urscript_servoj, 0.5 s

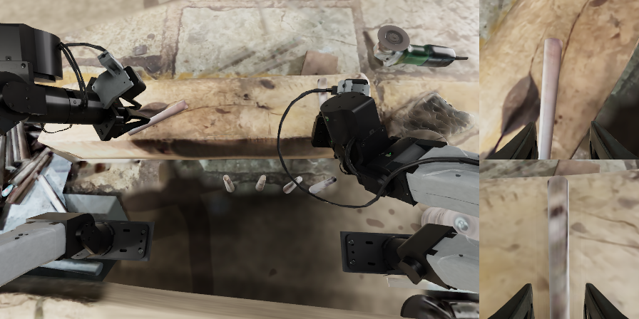R joints 39 81 25 4 28 29, 288 -180 49, 72 -2 -69, -1 -100 1, 36. L joints 1 72 40 -35 27 48, 264 237 93, 35 -45 -82, -80 -60 0, 38. Camera 47 2 533, 27 3 -96, 4 -100 -2
servoj([0.6728, 1.4086, 0.4443, 0.0741, 0.4843, 0.5058]) # right
rq_move(163) # right
servoj([0.0134, 1.2600, 0.6902, -0.6112, 0.4740, 0.8418]) # left
rq_move(158) # left

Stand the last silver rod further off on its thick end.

servoj([0.6308, 1.5349, 0.4335, 0.2422, 0.4490, 0.4618]) # right
rq_move(162) # right
servoj([0.1430, 1.3496, 0.7805, -0.7376, 0.5620, 1.0866]) # left
rq_move(160) # left
